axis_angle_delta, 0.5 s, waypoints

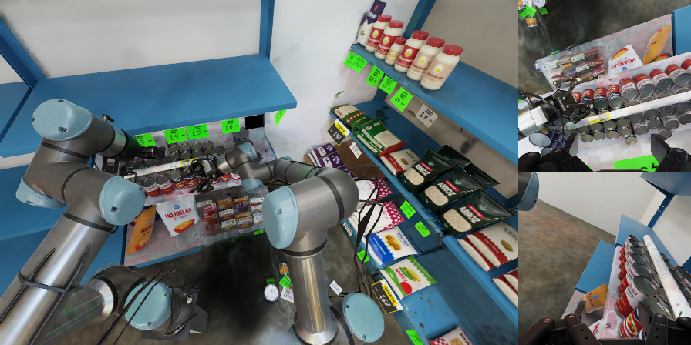R 450 313 103, -24 85 -48, 80 45 39, 67. L 372 365 352, 49 0 -87, -1 100 -1, 88. Camera -76 2 869, 62 1 -78, 4 -100 2

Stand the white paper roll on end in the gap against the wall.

right position: 7.0 16.0 3.1; rotation: -0.30 0.69 -0.66 13.5; gripper: 6.8
